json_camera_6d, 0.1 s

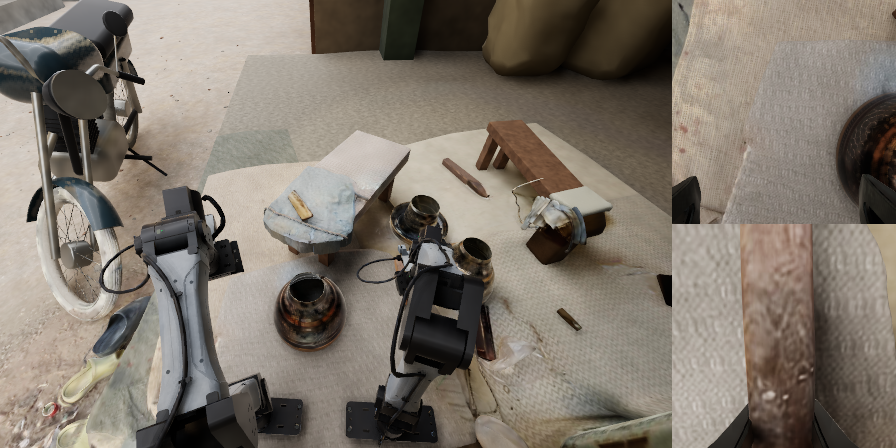R 208 197 841, -3 55 84, 99 -8 9, 25. L -263 99 633, -18 33 93, 93 -24 27, 79. Camera 802, 1 -67 -74
{"right": {"position": [0.208, 0.197, 0.841], "rotation": [-0.118, -0.833, 0.540, 0.992, -0.080, 0.093], "gripper": 0.025}, "left": {"position": [-0.263, 0.099, 0.633], "rotation": [-0.314, -0.913, 0.260, 0.931, -0.243, 0.271], "gripper": 0.079}}

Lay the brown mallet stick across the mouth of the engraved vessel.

{"right": {"position": [0.193, 0.175, 0.806], "rotation": [-0.202, -0.838, 0.506, 0.978, -0.145, 0.150], "gripper": 0.014}, "left": {"position": [-0.263, 0.099, 0.633], "rotation": [-0.313, -0.913, 0.262, 0.932, -0.242, 0.270], "gripper": 0.080}}
